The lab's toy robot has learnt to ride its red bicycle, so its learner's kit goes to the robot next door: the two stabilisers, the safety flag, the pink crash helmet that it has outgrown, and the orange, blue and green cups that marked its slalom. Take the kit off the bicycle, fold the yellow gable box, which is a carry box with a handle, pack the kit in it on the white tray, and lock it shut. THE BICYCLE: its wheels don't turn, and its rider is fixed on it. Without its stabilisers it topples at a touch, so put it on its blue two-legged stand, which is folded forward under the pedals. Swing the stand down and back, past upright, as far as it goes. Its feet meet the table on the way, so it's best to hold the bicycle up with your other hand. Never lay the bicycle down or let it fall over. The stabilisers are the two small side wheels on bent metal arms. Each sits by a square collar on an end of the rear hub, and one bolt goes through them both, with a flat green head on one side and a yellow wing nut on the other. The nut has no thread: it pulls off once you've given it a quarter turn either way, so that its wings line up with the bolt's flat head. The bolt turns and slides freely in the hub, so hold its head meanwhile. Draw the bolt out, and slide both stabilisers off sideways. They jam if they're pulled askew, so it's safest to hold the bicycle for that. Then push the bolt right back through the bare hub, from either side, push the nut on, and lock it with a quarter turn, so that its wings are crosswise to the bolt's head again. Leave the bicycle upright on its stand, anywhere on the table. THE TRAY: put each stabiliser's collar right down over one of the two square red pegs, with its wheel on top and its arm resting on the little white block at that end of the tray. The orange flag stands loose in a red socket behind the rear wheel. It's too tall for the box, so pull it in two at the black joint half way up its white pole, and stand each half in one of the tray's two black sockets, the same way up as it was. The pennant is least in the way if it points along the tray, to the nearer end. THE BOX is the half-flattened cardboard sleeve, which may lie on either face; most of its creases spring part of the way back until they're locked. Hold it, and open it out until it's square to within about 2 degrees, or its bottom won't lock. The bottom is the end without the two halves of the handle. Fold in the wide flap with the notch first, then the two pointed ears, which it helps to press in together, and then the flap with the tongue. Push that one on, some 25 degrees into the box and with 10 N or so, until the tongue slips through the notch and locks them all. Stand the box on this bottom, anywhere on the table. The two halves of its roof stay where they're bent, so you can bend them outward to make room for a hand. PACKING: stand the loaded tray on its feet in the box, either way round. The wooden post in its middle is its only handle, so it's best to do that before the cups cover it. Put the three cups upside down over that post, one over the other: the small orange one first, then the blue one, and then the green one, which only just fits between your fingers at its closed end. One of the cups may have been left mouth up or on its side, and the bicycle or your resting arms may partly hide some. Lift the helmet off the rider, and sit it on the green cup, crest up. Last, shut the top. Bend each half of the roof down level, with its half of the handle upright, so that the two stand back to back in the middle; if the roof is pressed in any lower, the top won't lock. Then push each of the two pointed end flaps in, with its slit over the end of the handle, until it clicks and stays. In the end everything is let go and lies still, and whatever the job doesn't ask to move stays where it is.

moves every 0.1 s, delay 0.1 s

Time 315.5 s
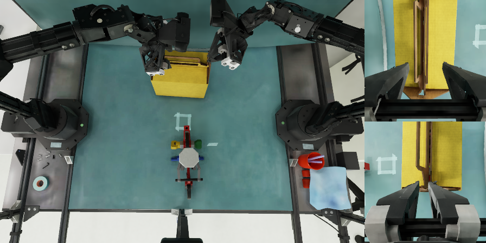C577 R522642331445583493505511599011 L489642332535593510494512401047

R513513500504501499500 L522499507491500506500
R513514500504501499500 L524500507490500506500
R510511501503501499500 L519498506493500504500
R504511501503501500488 L511495504496500501500
R501512501503500500488 L506494501
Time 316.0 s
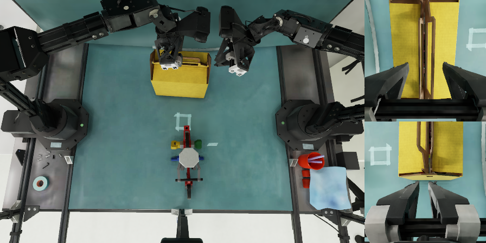C577 R526646330446584498505506600007 L496643334527596499494501400048

R499512500503500500500 L503493502
R498511499 L503494502
R498510499502501499500 L502494502
R498510499502500499500 L503494502
R498511499502500499500 L502494501
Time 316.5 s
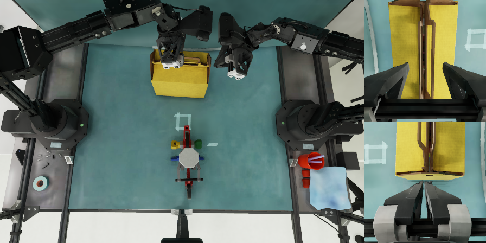C577 R526650330446584501504501600000 L497643334527596498494500400048

R499510500 L501497501
R499508501
R500506501
R500505502
R500505501
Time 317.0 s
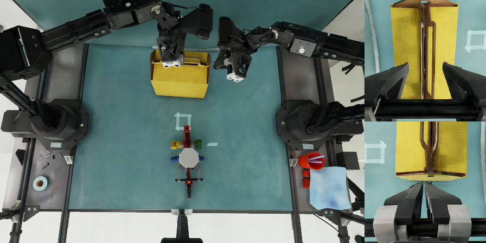C577 R526652329446584502504500600000 L497642334527596498494500400048

R499504501
R499504501
R500504501
R500502501
hold
hold
